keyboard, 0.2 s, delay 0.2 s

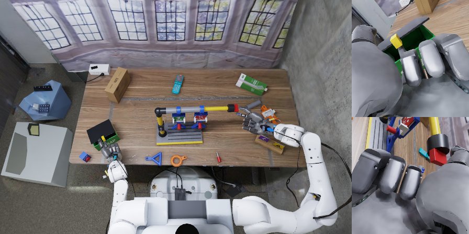R 303 1049 520, -88 0 47, 0 -100 0, 59, tips -60 -125 240, -59 -199 240, -21 -141 139, -5 -146 136, 10 -155 126. L -441 1235 439, -39 -19 90, 14 96 26, 49, tips -50 135 230, -51 196 230, -19 148 133, 3 148 132, 18 157 122. Camera 1387, -2 90 43, 100 2 0

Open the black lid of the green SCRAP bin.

R> x1 L> a15 r27 w23 x1
